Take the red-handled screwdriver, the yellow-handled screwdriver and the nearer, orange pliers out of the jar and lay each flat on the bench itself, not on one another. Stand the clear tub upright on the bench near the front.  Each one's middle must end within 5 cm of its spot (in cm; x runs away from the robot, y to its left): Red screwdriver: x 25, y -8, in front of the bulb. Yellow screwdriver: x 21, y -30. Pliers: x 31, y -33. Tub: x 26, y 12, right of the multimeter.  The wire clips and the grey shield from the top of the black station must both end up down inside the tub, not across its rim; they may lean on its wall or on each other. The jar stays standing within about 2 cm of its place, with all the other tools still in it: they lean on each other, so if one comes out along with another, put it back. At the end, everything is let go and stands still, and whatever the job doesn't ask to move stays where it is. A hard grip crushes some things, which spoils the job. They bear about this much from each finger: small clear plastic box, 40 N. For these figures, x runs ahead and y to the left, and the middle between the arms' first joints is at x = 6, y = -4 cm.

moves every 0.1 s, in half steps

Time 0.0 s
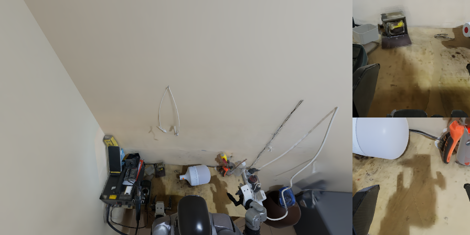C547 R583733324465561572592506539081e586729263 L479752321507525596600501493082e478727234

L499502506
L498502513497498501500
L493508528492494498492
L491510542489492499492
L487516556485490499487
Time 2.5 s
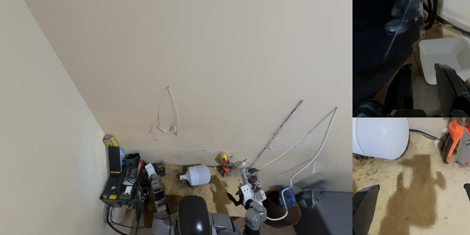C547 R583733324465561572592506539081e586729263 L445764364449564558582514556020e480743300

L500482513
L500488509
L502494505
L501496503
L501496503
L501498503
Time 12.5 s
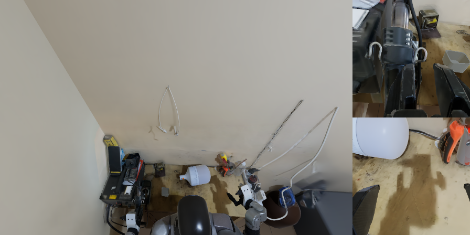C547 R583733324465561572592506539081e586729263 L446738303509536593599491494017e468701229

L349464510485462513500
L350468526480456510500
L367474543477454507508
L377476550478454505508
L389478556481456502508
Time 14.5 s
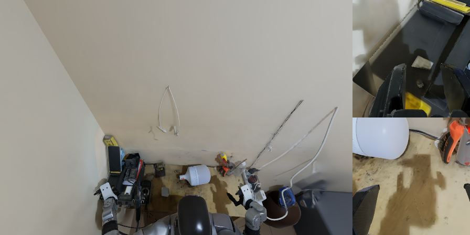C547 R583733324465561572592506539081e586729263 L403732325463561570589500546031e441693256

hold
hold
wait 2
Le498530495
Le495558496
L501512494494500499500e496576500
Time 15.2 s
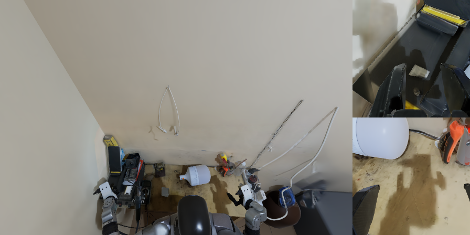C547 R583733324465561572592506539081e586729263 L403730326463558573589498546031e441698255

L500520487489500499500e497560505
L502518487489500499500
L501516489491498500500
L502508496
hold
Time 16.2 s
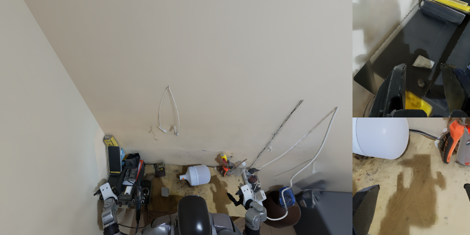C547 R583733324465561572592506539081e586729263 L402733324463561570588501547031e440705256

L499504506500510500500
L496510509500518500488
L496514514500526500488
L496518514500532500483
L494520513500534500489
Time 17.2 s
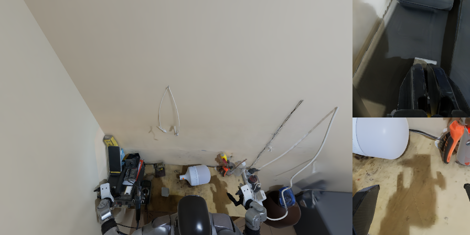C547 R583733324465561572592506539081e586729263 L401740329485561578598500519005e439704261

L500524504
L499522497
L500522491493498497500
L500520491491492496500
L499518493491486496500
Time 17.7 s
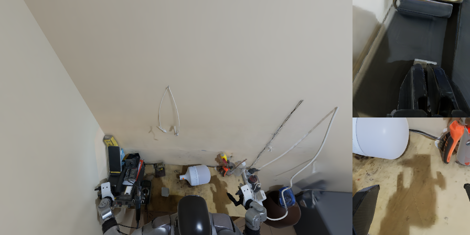C547 R583733324465561572592506539081e586729263 L401740331483558580598501520005e438706262

L495520497491474496500
L491520500492466494500
L490520502494462495500
L491520500494462495500
L494522499492462494500
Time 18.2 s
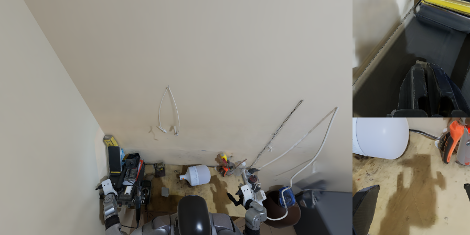C547 R583733324465561572592506539081e586729263 L398740334464558573590501543005e438707264

L495522497493464492500
L495522497493464492500
L496522498492464494500
L497524496492470494500
L500524496492478494500
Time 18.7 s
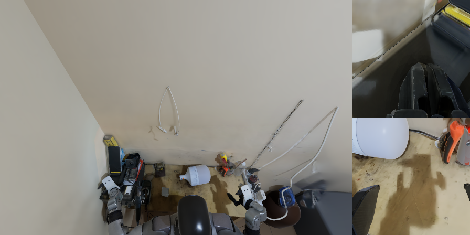C547 R583733324465561572592506539081e586729263 L396740336447558562576500565005e438710268

L503522493492488494500
L505522489492496494500
L507512490492500494500
L507502490492500494500
L508492488493504497506
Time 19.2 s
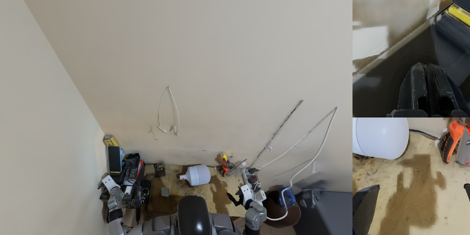C547 R583733324465561572592506539081e586729263 L396740336446561559574500568005e438710269

L509482486496508498506e501502489
L515474483502520501522e504504473
L517464479507528503519
L513460486508526506517
L512460497511522505509
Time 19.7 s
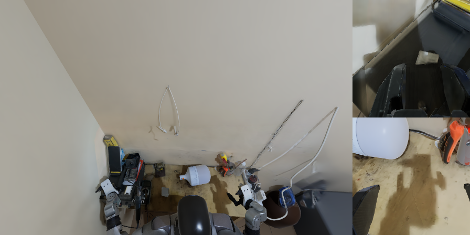C547 R583733324465561572592506539081e586729263 L399737330455561564582501557033e439709263

L507474503507514503500
L503484504505506503500
L502488505
L502490505
L502492505
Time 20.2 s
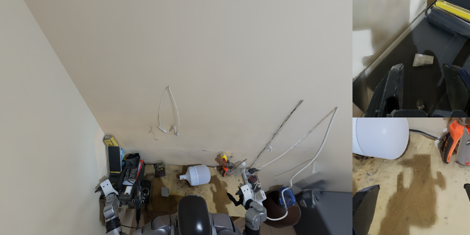C547 R583733324465561572592506539081e586729263 L399735330456560568584500554035e439709261

L500494504
L500494504
L501496503
L501496503
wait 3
L498504504496504498500
L497506507495508497500
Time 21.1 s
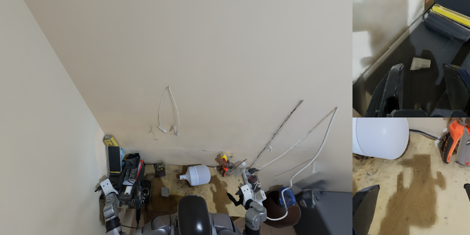C547 R583733324465561572592506539081e586729263 L399734331458559569585500552035e439708262

L492516512489516495500
L491524514486520493500
L490526511486520493500
L491530505486516493500
L492534503489508495500
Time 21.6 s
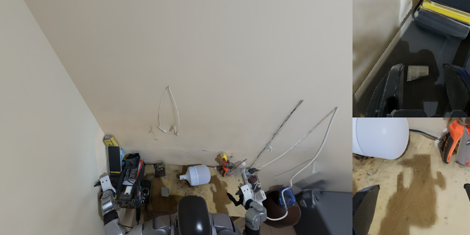C547 R583733324465561572592506539081e586729263 L398737335470566569592500539035e437703268

L493536501495502497500
L496536498
L496532498
L497524496
L498520490
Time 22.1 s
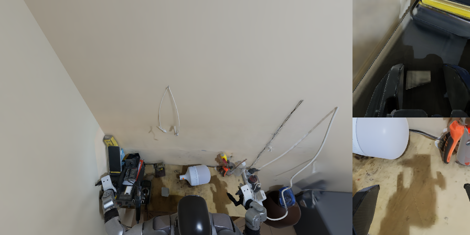C547 R583733324465561572592506539081e586729263 L398740337471565570592500538035e437704270

L500520487493498497465
L500520487493498497465
L502520487494498495480
L503522488494500495500
L504522486494500495500
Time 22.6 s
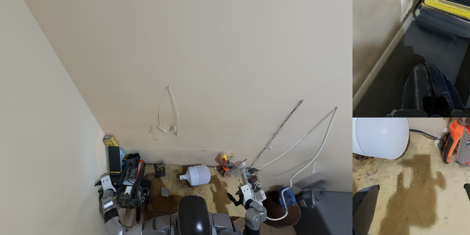C547 R583733324465561572592506539081e586729263 L397740337470564571592500539000e437704270

L504520486493500497500
L503518488493498497500
L502510490494498495500
L502502492494498495500
L502494492495498496500
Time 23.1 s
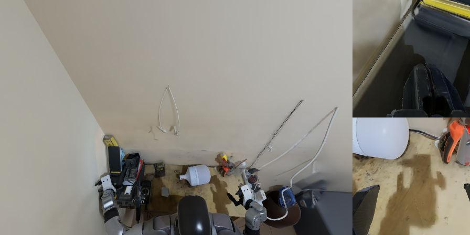C547 R583733324465561572592506539081e586729263 L397740336471566569592501538000e437704270

L500486496
L499474497
L498462499
L499452502
L499442511507502503500
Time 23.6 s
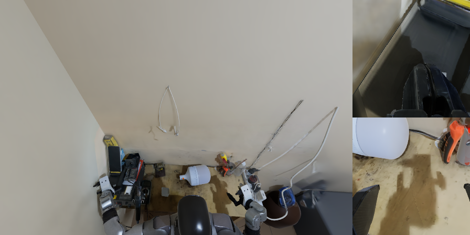C547 R583733324465561572592506539081e586729263 L398738333472571565592499540000e437702270

L499452515509502504500
L499466515508502506500
L497476512506502505500
L495480511506502505500
L495482511507500503500
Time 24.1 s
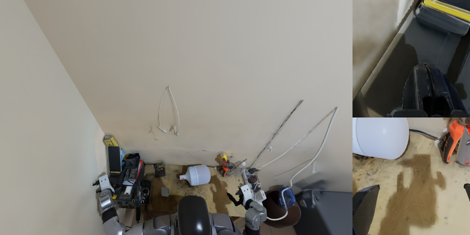C547 R583733324465561572592506539081e586729263 L398735333473570566592499539000e437700270

L497480512507500503500
L498484510507500503500
L498488508
L497494505
hold
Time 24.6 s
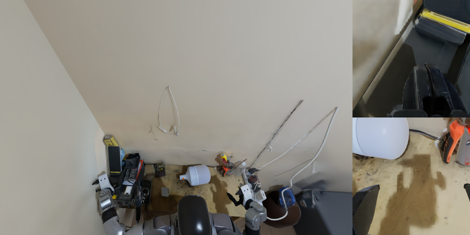C547 R583733324465561572592506539081e586729263 L398733335472567568592499539000e437700270

hold
hold
hold
hold
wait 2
L500498500500500500537
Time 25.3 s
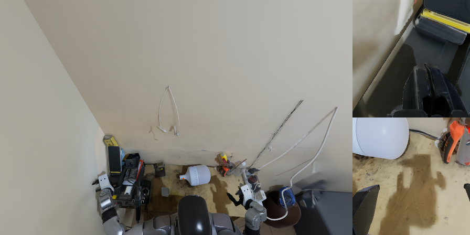C547 R583733324465561572592506539081e586729263 L398733335472567568592500539006e437700270

L500498500500500500537
L500500500500500500526
L500500500500500500507
hold
hold
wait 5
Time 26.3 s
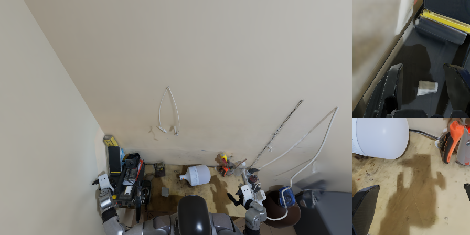C547 R583733324465561572592506539081e586729263 L398733335472567568592500539037e437700270

L507508494498508499486
L515514487498514499486
L519522483497520501476
L521526483500524500483
L514524493500518500493
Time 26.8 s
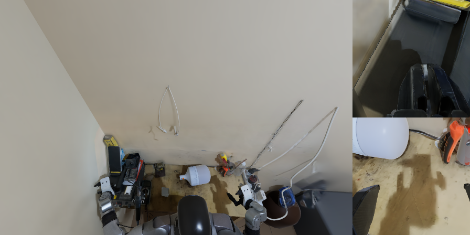C547 R583733324465561572592506539081e586729263 L401737332480569570596499528005e437702267

L507524499502508501500
L503528499
L500530500
L498520499
L499518493
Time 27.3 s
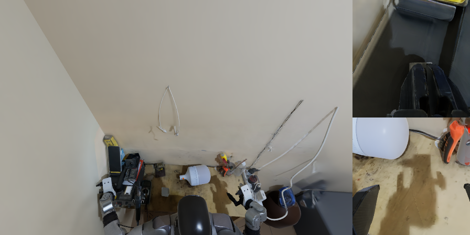C547 R583733324465561572592506539081e586729263 L402740333482567572597500524003e437704267

L495516491495492497500
L493516492495484497500
L485518495495472497500
L483516499495464497500
L485518499494462495500
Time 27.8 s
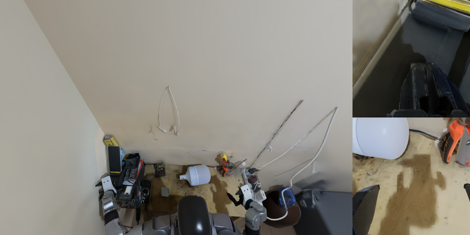C547 R583733324465561572592506539081e586729263 L399740335471566569593501538003e437705268

L486518498494462495500
L489520495494468495500
L492518494494476495500
L497518492493486497500
L501518489495494497500
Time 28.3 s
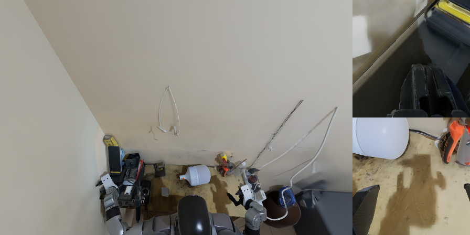C547 R583733324465561572592506539081e586729263 L396740337459567562583499556003e437706272

L503508488495498497500
L502498487495498497500
L504488486496500498507
L506478487500502500507
L511470485509508504522
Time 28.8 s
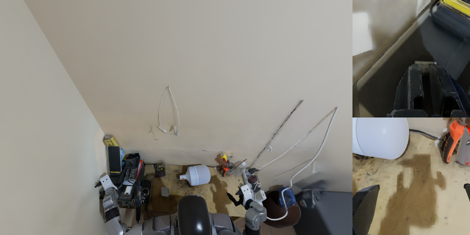C547 R583733324465561572592506539081e586729263 L397739334458569560582501557009e437705270

L518466482516512508519
L515468483517510510518
L512464493515510510510
L507476499508506506505
L503488499
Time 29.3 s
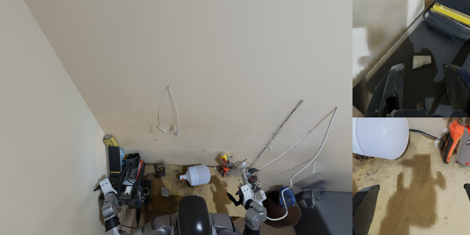C547 R583733324465561572592506539081e586729263 L399733330459561568586500552036e438708263

hold
hold
hold
hold
L498508504498500499500
L495514511493500497500
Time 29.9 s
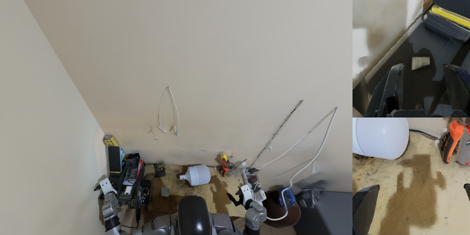C547 R583733324465561572592506539081e586729263 L399733331459561568586500551036e438708264

L491526518487500494500
L490532522485500490500
L491540514489498490500
L493542506492498494500
L496538500
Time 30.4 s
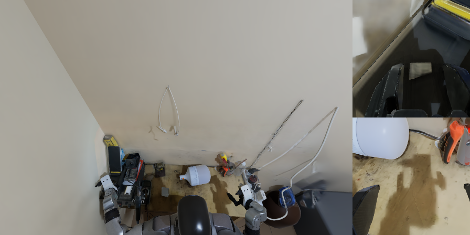C547 R583733324465561572592506539081e586729263 L397739335462567563586500551036e437705270

L497532501
L497520501
L500516496
L502516492
L502516492
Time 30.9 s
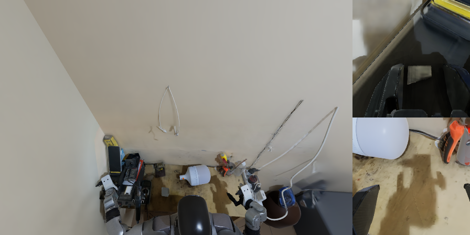C547 R583733324465561572592506539081e586729263 L397740336462566565586500551036e437706270

L502516492
L502516492
L502516490
L502514492
L502514492
L502514492
L503512493
L503512493
L502514492
L502512492
L503512493
L503510493
L503512493
L502512492
L502512492
L502510492
L503508488
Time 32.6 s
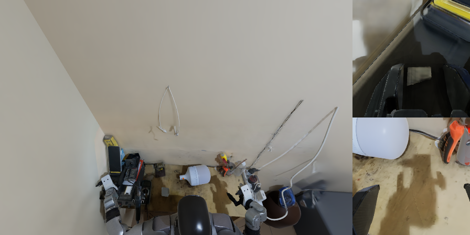C547 R583733324465561572592506539081e586729263 L397740336462566565586500551036e437706270

L503506484
L502508486
L501510489
L502512492
L502510492
